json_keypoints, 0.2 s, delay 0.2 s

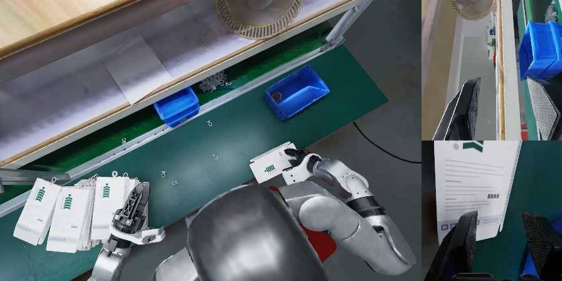R 62 -273 50, 48 7 -88, 87 8 48, 39. L 185 145 235, 64 -77 0, 0 1 -100, 41. Camera 112 7 717, 19 -11 -97, -50 -87 0
{"right": {"points": [5.0, -282.0, 155.4, 36.9, -275.7, 36.2, 88.0, -271.2, 64.5]}, "left": {"points": [108.6, 237.7, 235.6, 185.1, 145.3, 204.4, 184.9, 144.9, 265.6]}}

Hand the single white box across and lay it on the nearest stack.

{"right": {"points": [-94.6, -270.6, 90.3, -11.9, -247.3, 1.3, 18.8, -238.6, 52.6]}, "left": {"points": [108.7, 237.4, 235.5, 185.1, 145.0, 204.9, 184.9, 144.6, 265.1]}}
